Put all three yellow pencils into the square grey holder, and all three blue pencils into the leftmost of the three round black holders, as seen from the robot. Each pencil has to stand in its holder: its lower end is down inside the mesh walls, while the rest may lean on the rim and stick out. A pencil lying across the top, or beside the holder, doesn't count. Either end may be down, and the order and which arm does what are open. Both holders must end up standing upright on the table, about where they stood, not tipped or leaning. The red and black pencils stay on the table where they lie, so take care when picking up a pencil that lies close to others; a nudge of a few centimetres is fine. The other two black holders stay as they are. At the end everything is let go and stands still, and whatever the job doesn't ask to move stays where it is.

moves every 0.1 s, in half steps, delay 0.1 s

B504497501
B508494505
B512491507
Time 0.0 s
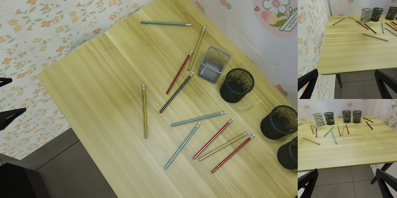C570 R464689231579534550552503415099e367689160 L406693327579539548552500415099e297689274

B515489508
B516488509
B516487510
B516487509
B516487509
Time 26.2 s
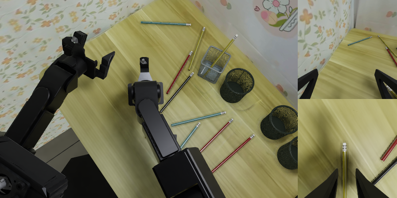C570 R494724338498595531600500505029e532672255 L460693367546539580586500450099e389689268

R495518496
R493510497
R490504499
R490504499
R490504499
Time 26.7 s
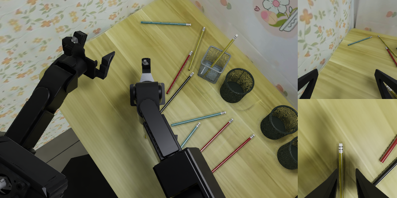C570 R495725338499595531600499505029e531672255 L460693367546539580586500450099e389689268

R490502499
R490502499
R492502498
R495502496
R498502497
hold
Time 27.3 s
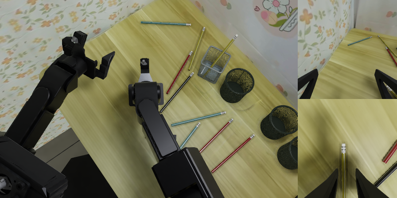C570 R494726338498595531600500505029e531672255 L460693367546539580586500450099e389689268

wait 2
R496498500
R488498500
R488506503
R489514502
R497520499
R504526495
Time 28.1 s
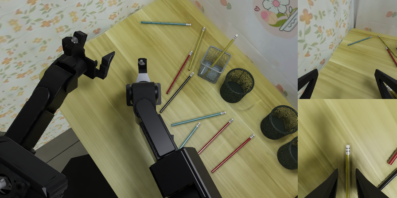C570 R492727338497595532600501505029e529673255 L460693367546539580586500450099e389689268

R502522496
R501518497
R497512499499500498470
R497508499499500498470
R496508498497500499484
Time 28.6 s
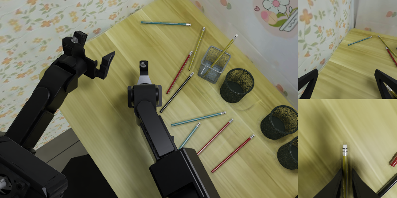C570 R493729338498595532600500504007e529673255 L460693367547539580586500450099e389689268

R495506496497498499494
R496506498500500500494
R501506497499500498494
R500494496
R501480497
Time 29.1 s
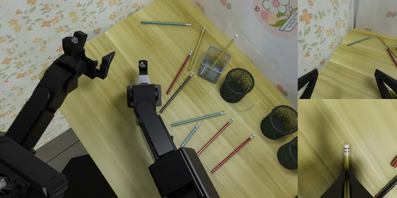C570 R492729338498595530600501504007e529674254 L460693367547539580586500450099e389689268

R503462501512506500494
R502444508528514499494
R510424505532516499494
R526414505531516500494
R551404518534516498494
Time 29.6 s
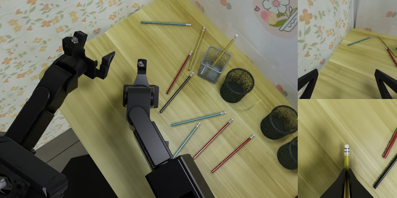C570 R494715339503588548600501492007e530675250 L460693367547539580586500450099e389689268

R560404522536518497494
R567414518534518494494
R569420517532518495494
R570422516531520493494
R573422516531520490494
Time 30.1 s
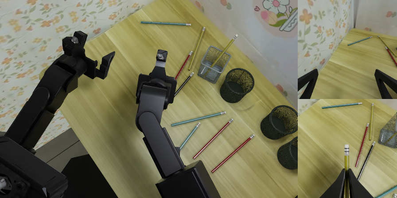C570 R508698343515573566597500477007e534675246 L460693367547539580586500450099e389689268

R569422517530518491494
R575420515530520491494
R551444511519512493494e505502492
R524472504509504495494e500502493
R509484504
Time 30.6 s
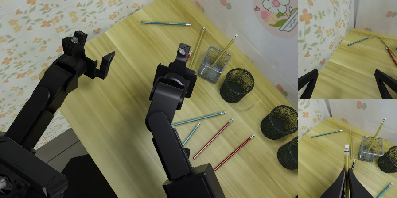C570 R520686346527560575594500466007e537674244 L460693367547539580586500450099e389689268

R504492500
R504492500
R504492500
R503492501
R503494501
R503496501
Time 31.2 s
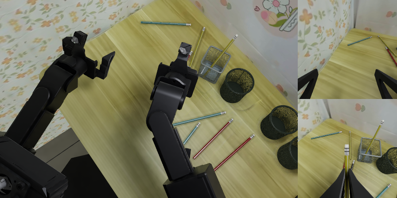C570 R520685346527559576594500466007e536674244 L460693367547539580586500450099e389689268

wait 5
R519490512511508495494
R540482523523516491494
R554490528521518492494
R558500533516518492494
R542508523507514496494
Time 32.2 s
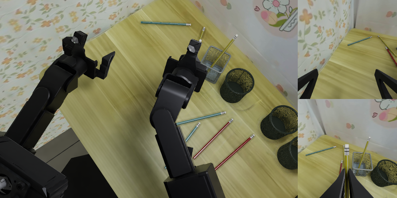C570 R530678352540540582590500456007e536675245 L460693367547539580586500450099e389689268

R543504525507514493494
R552488536517516490494
R547490530510514494494
R547492530509514492494
R557486536516516488494
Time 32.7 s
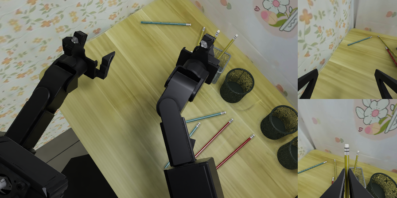C570 R540674357552526581584500446007e533674249 L460693367547539580586500450099e389689268

R547496530507514493494
R547496530507514493494
R554490535514516489494
R545500531509514495494
R543500528506514491494
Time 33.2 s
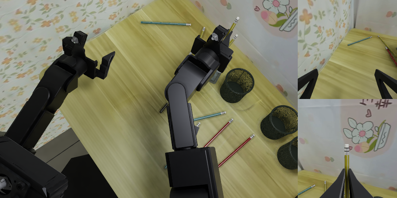C570 R553668365565506576576500435007e531672256 L460693367547539580586500450099e389689268

R544496527513518487494
R531524521506512494494
R512552512497504502494
R504578500495502503494
R503596493493502504494
